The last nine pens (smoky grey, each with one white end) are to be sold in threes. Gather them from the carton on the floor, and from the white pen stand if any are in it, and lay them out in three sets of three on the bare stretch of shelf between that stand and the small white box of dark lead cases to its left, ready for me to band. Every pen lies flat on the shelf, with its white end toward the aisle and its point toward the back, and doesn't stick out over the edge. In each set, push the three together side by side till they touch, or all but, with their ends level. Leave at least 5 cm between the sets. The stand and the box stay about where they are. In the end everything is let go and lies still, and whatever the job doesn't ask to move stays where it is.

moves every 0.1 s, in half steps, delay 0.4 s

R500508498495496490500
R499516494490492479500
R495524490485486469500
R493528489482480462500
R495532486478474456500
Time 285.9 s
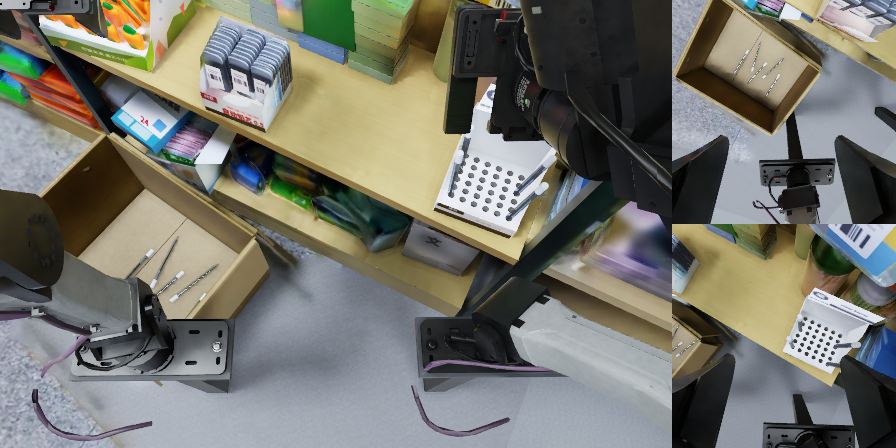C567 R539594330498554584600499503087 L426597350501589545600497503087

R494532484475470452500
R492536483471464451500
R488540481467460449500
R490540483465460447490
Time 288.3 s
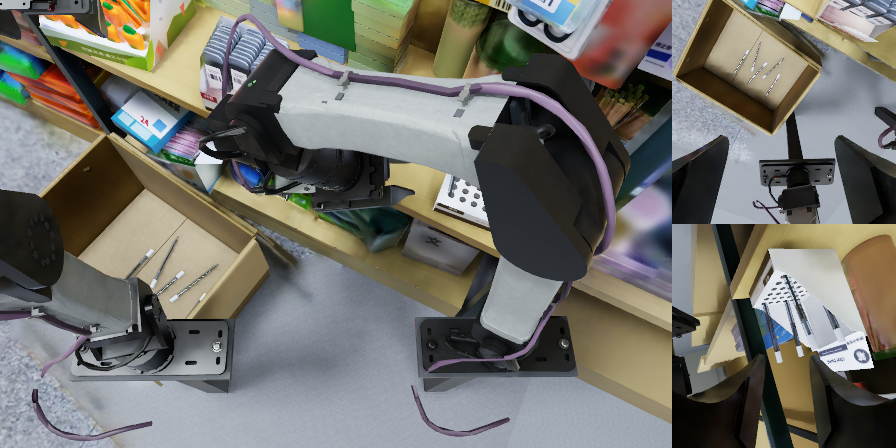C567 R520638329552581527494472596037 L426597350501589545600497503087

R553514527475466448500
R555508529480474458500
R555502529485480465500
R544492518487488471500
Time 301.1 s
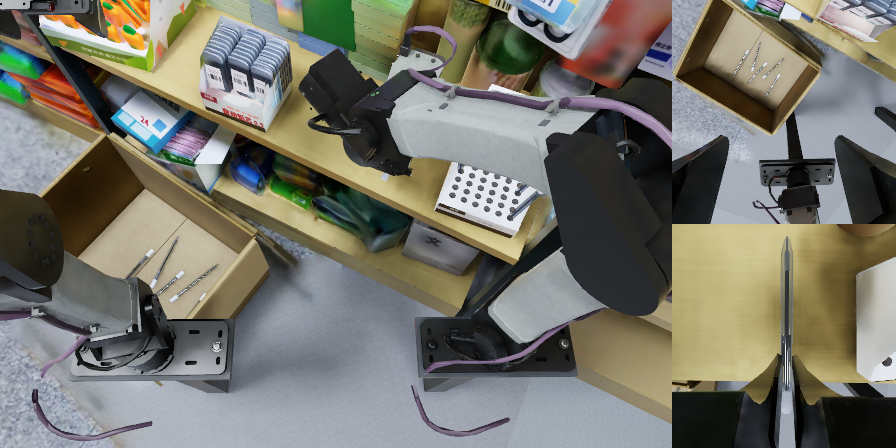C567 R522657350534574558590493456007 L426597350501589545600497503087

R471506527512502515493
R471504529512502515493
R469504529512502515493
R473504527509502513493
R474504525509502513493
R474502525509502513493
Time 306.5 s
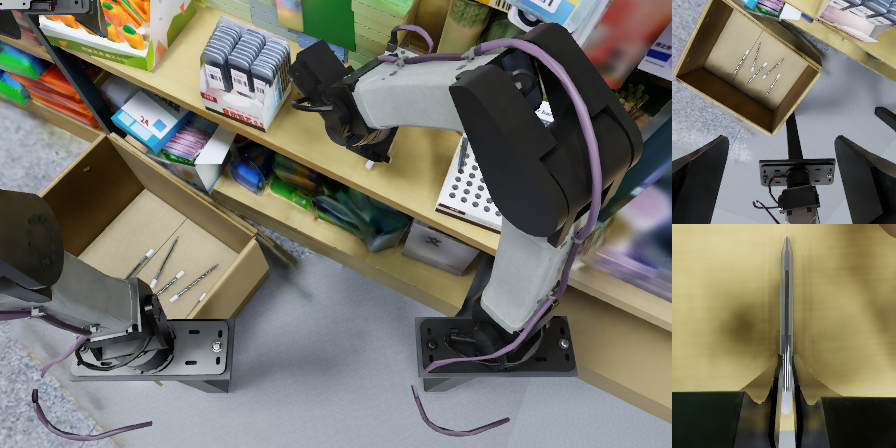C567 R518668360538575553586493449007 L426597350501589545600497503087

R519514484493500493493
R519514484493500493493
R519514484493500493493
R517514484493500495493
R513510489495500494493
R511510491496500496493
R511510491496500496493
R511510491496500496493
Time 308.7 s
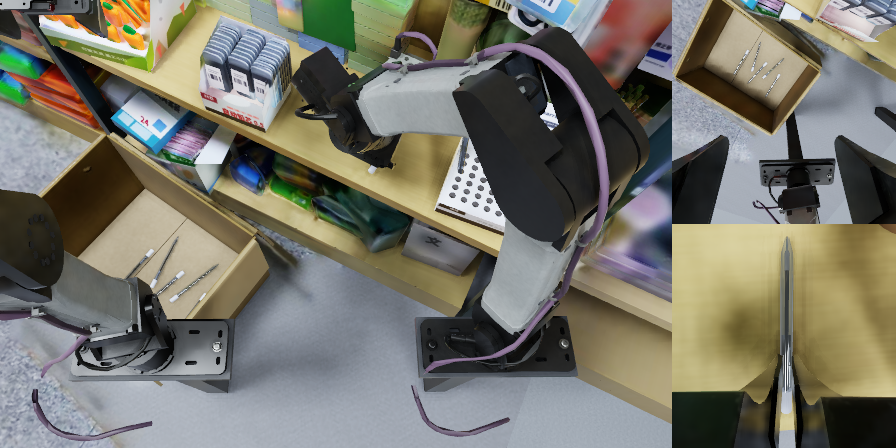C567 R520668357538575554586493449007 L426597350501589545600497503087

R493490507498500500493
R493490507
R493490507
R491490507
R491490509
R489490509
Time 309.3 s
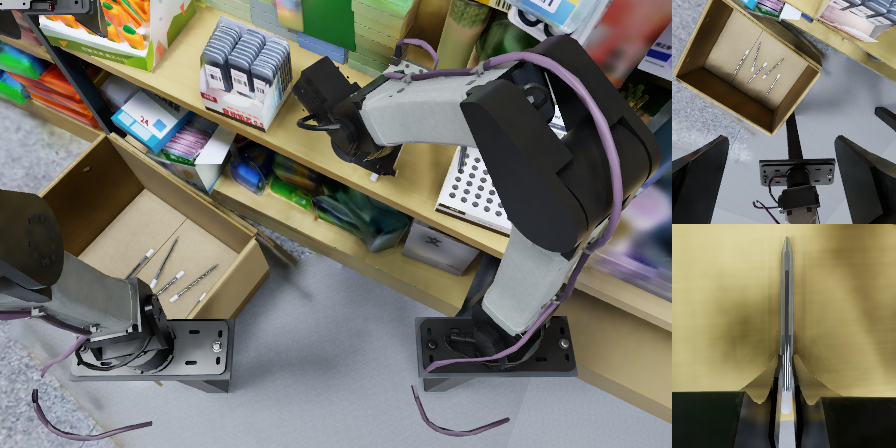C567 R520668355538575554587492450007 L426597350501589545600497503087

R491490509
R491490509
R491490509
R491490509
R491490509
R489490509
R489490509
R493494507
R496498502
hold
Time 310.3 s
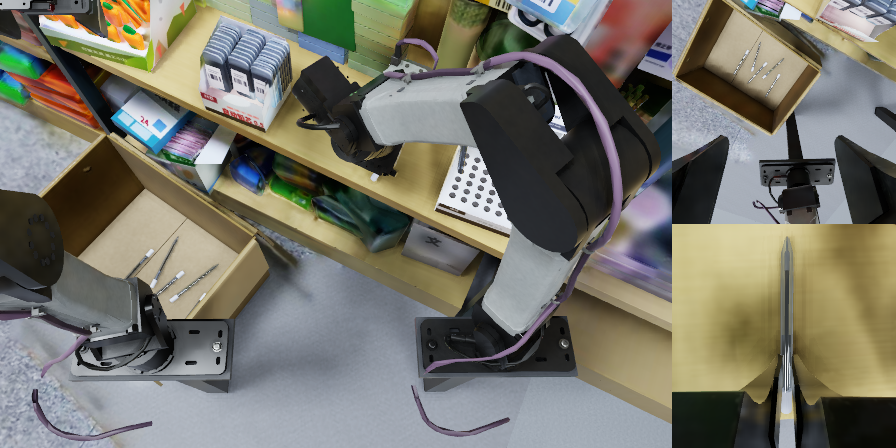C567 R520668355538575554587492451007 L426597350501589545600497503087

R496498502
R496498502
R496498502
R496498502
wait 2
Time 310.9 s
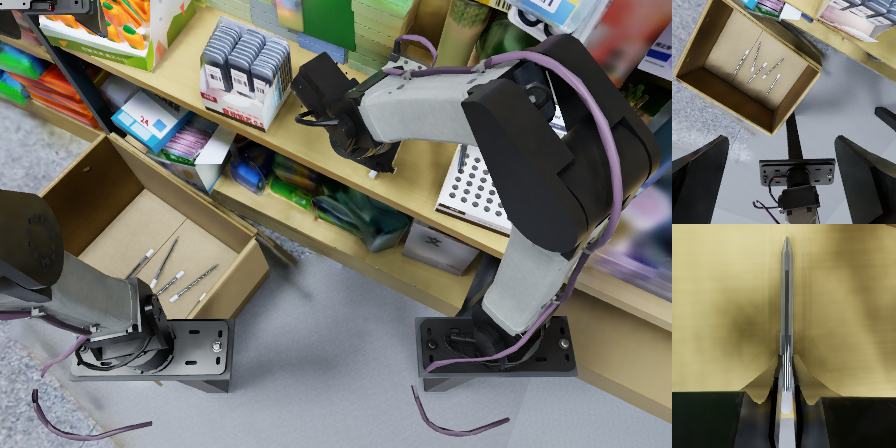C567 R520667356537575554587493451007 L426597350501589545600497503087

hold
hold
R500500500500500500514
R500500500500500500508
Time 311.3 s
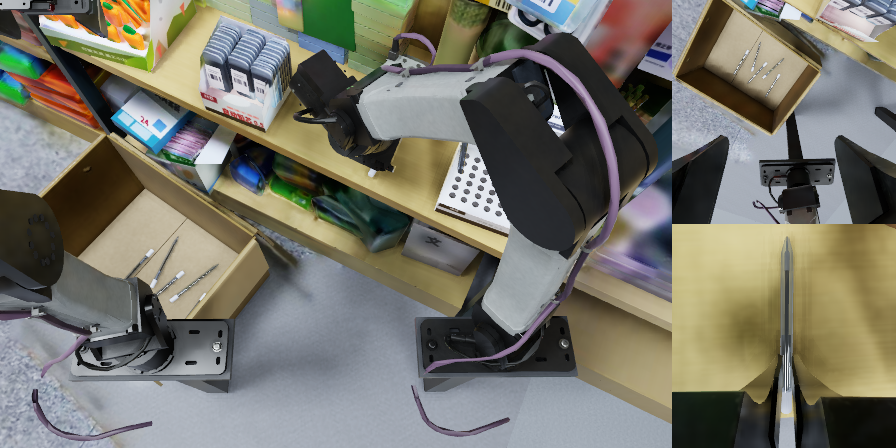C567 R519667356537575554587492451007 L426597350501589545600497503087

R500500500500500500506
hold
hold
hold
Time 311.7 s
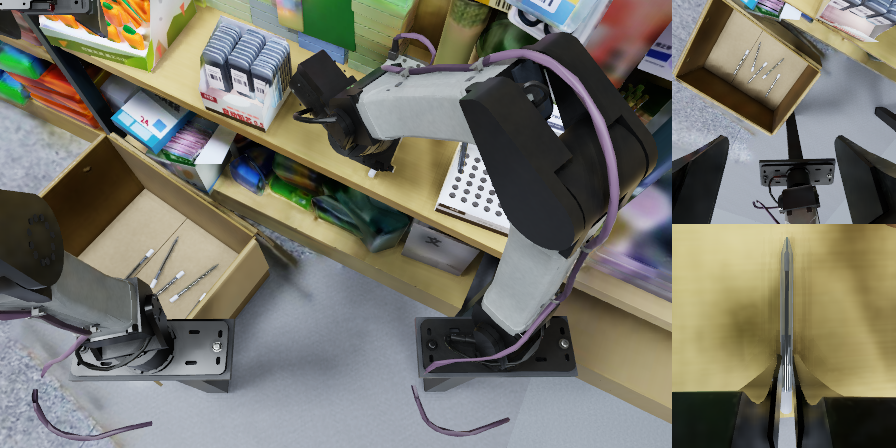C567 R519667356538576554587492451013 L426597350501589545600497503087

hold
R495472507509500507500
R489446513517500514500
R490416497522496520500
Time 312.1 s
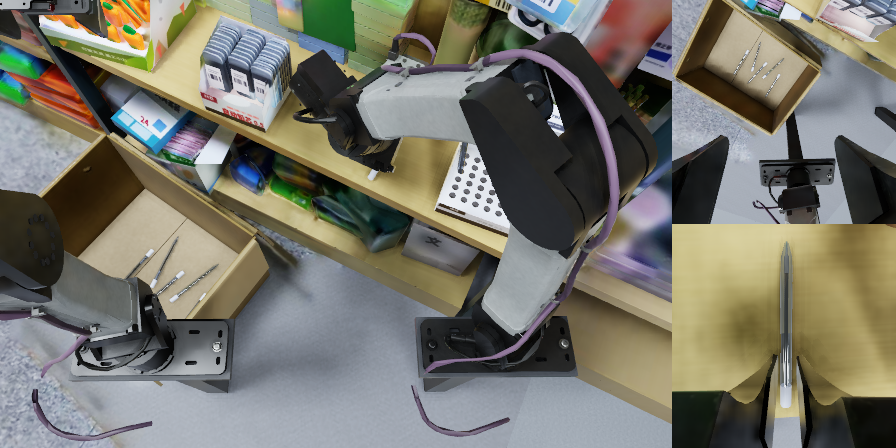C567 R519667356538576554587492451015 L426597350501589545600497503087

R492392479526490524500
R496394458509472511500
R498416440489456493500
R510454439471448475500
R514472442462444466500
R521488448458444460500
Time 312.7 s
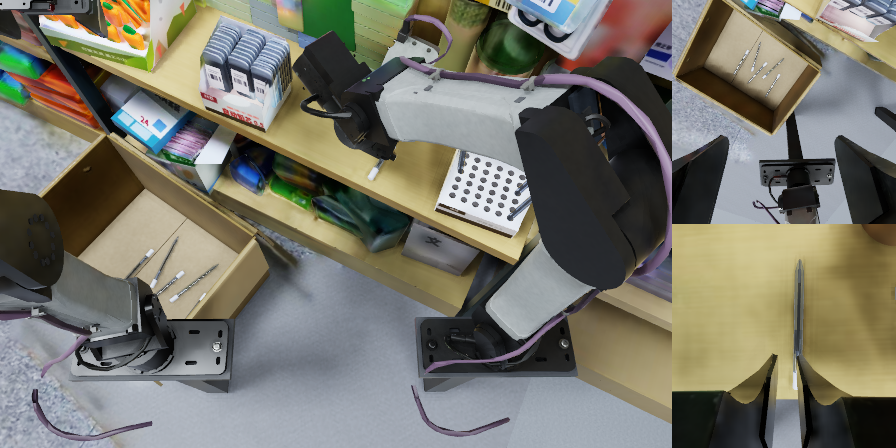C567 R517654357529572563588506452015 L426597350501589545600497503087

R525502449453444456500
R527506449453444454506
R527508449453444454506
R527502449453444456507
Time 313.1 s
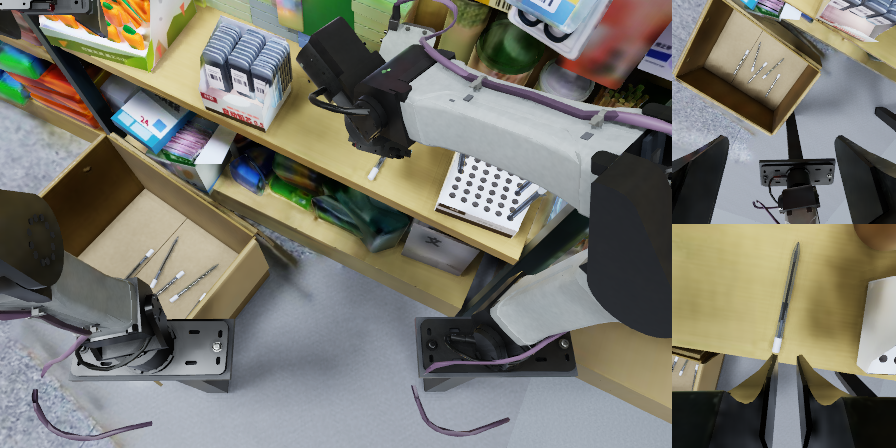C567 R518647349523577559596493472015 L426597350501589545600497503087

R530496453456444458500
R530496455455446456506
R532498455453446456505
R532496459453448456506
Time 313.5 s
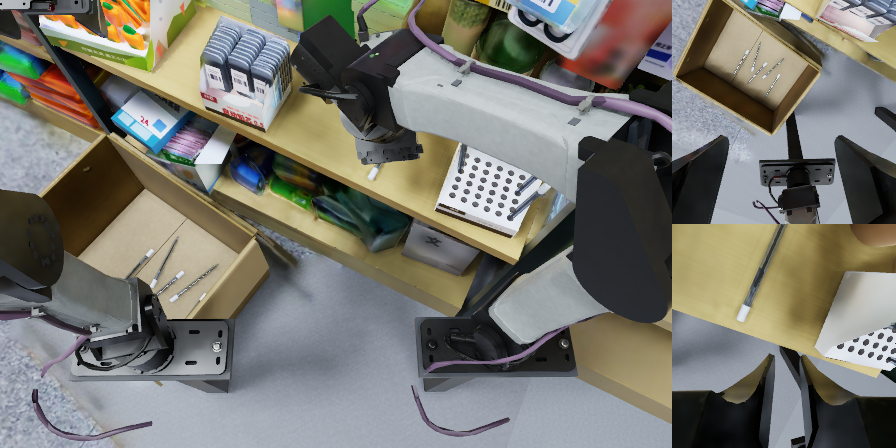C567 R521647344526583549596472496020 L426597350501589545600497503087

R534494460453448456500
R536490462455450454506
R539488464455448452505
R545488465455448448500
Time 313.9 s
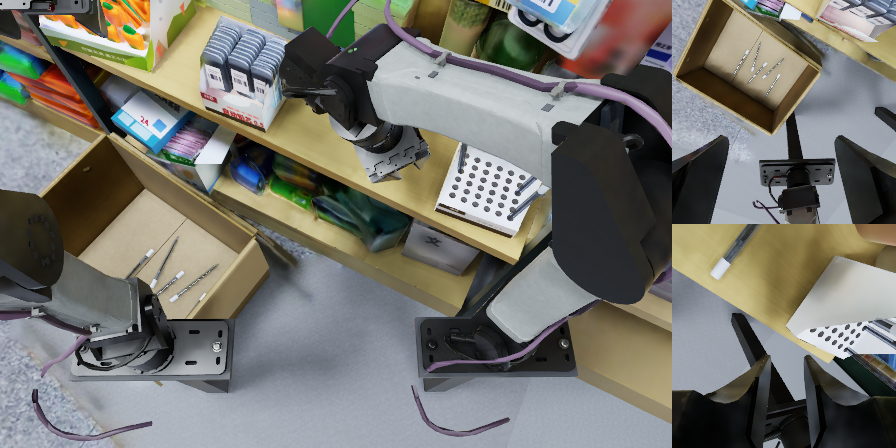C567 R524647338534587537584455530028 L426597350501589545600497503087

R551486469456448446500
R555484468454448444500
R559484466452448442500
R561484464452450442500
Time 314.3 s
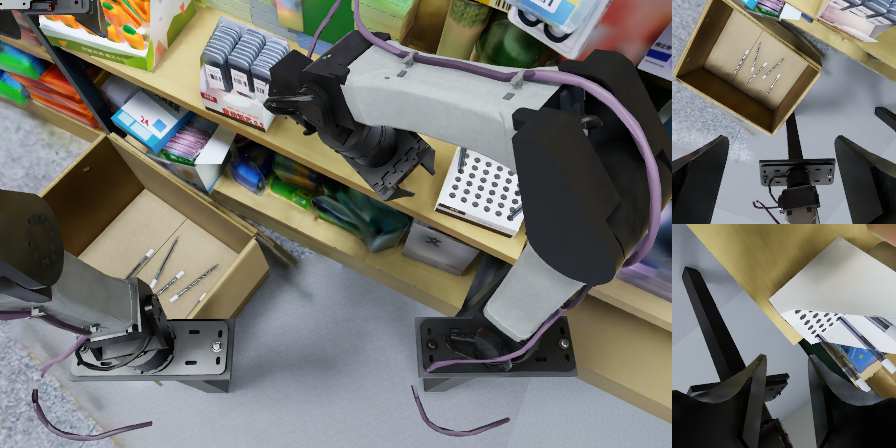C567 R528648333543586528564449558034 L426597350501589545600497503087

R561482466452450442500
R563480470452450444500
R564476474452450444500
R570478477452452444500
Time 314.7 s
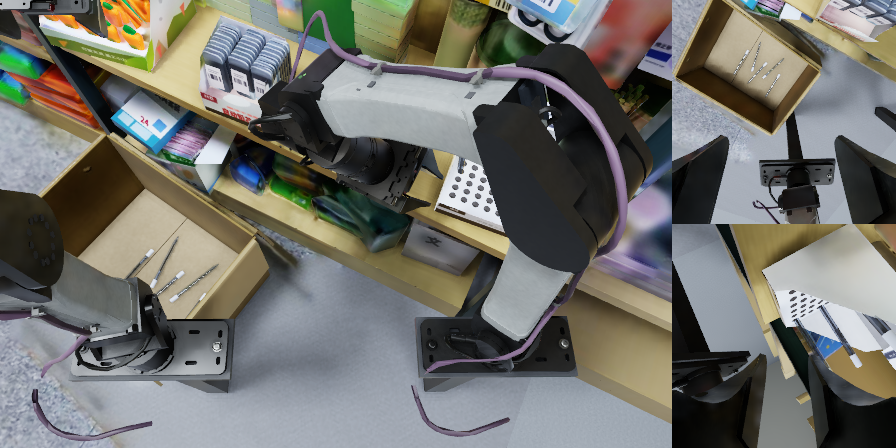C567 R531648330554581522538453580034 L426597350501589545600497503087

R570478481454454446500
R575488489461460454500
R574498497470464463500
R571498503477472470500
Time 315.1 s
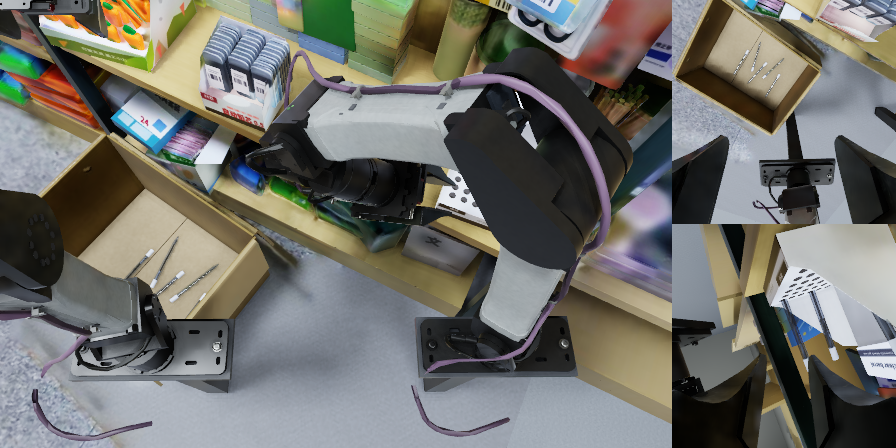C567 R536647326565573520510465593034 L426597350501589545600497503087

R561498508486478479500
R545492506493486489500
R532488497493490491500
R522488496495492492500
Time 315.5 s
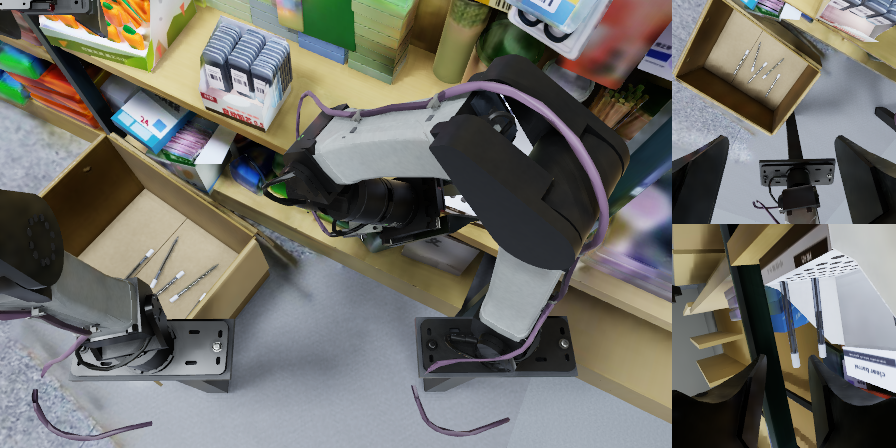C567 R545648323574564520489482598034 L426597350501589545600497503087

R520488494497494492500
R520488494497494492500
R520488494497494492500
R520488494497494492500
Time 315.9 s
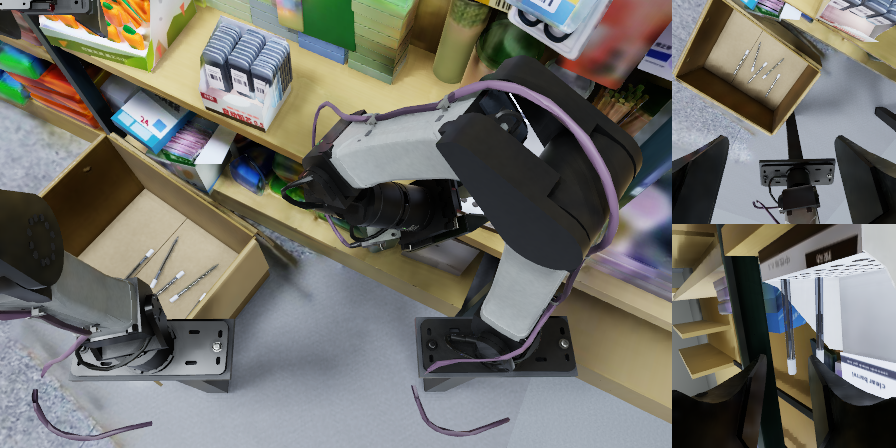C567 R549649324576562520485488598034 L426597350501589545600497503087

R520488494497494492500
R520488494497494492500
R518488496497496494500
R510490499
R508492499
R508494499
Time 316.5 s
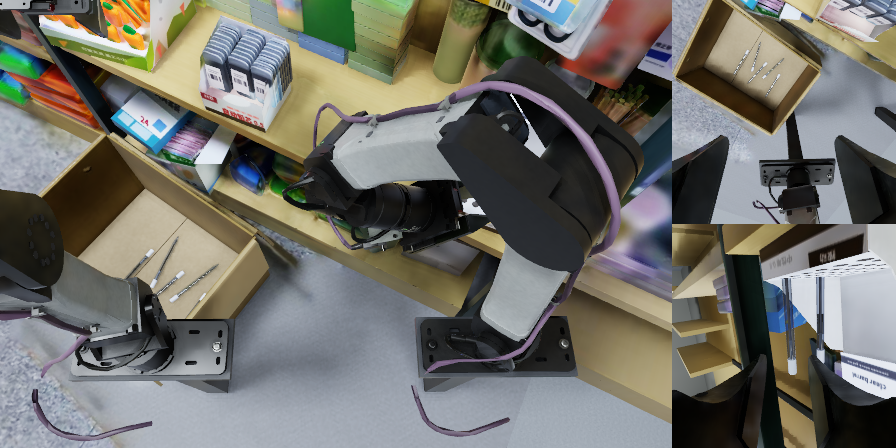C567 R550649324576561520484489598034 L426597350501589545600497503087

R508494499
R508494497
R506494497
R506494497
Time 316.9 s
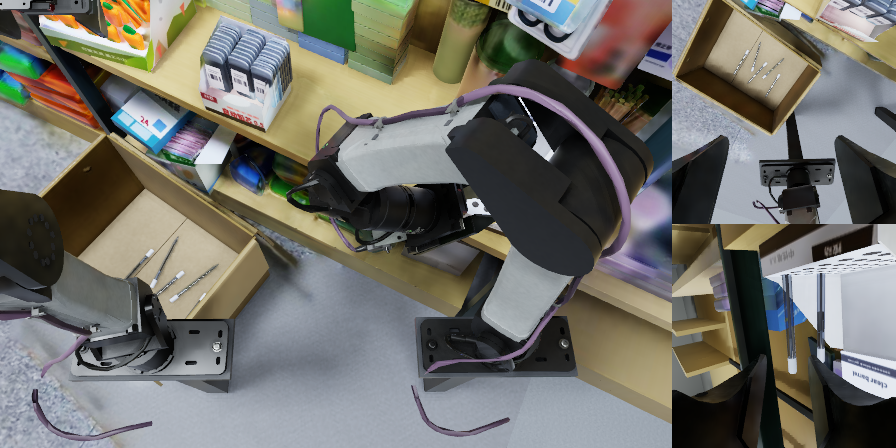C567 R551648324576561521482489598034 L426597350501589545600497503087

R508494497
R506494497
R506494497
R506494497
R518502502494500501500
R531508509491498507500
R537514512487498511500
R530518519489496513500
R520518522491494511500
R518516518495492507500
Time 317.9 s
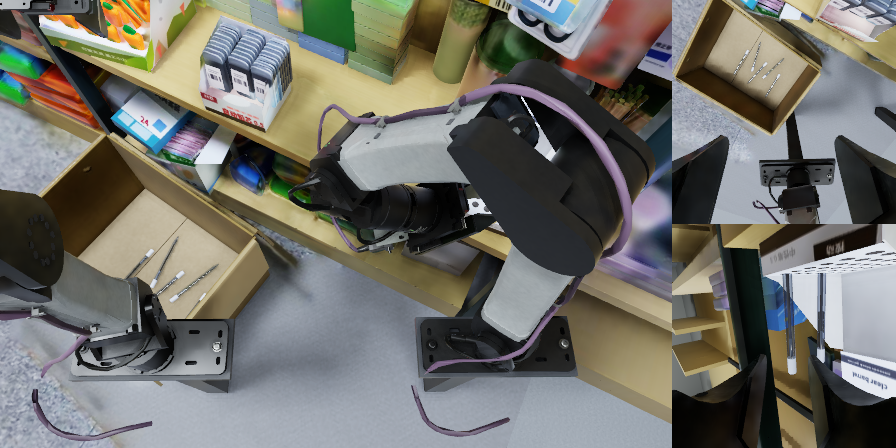C567 R553648324577561519483491598034 L426597350501589545600497503087

R516512517498494504500
R516508515502494504500
R512506515502496504500
R511506513504496504500
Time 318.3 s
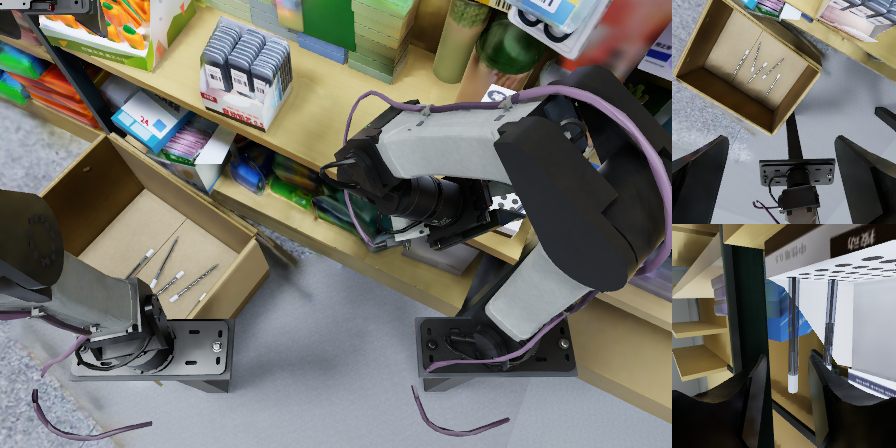C567 R559649325574566514484496599034 L426597350501589545600497503087

R505506512
R501506510
R497506510
R497504508
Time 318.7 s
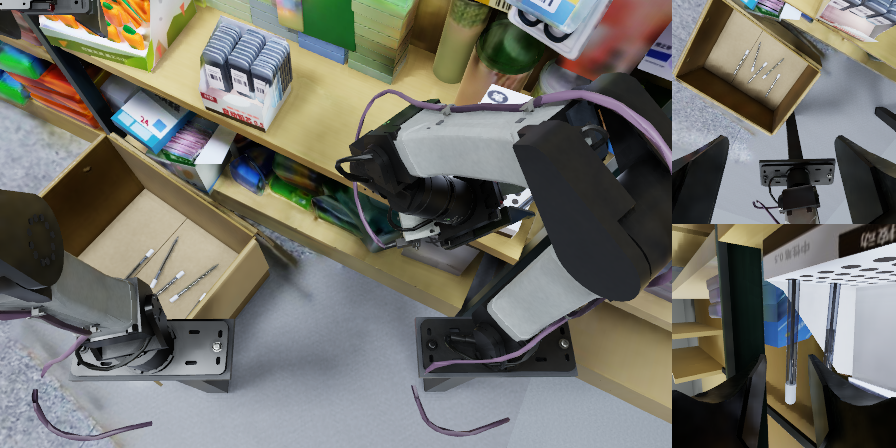C567 R562650326573567514483498598034 L426597350501589545600497503087

R497504508
R499504506
R499504508
R499504508
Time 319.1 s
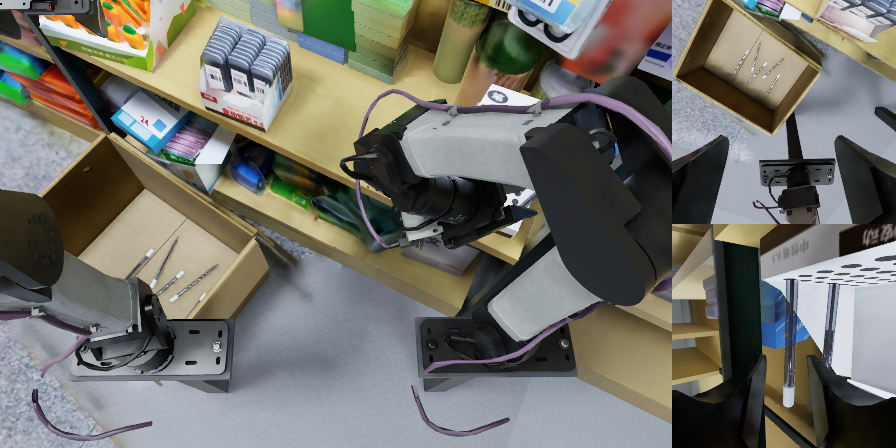C567 R563650326573567515482498598034 L426597350501589545600497503087

R497504506
R497504506
R497504506
R497504506
R497504506
R499504508503500510500
R501504508502500516500
R503504506502500516500
R500506502497498514500
R498510500495498511500
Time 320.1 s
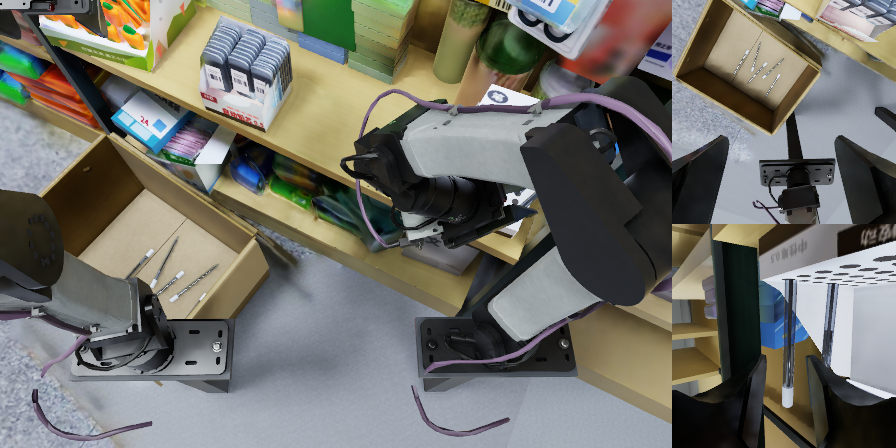C567 R563650326573567515482497598034 L426597350501589545600497503087

R498512498495500509500
R496514498497502506500
R496514496497502506500
R494514497497502506500
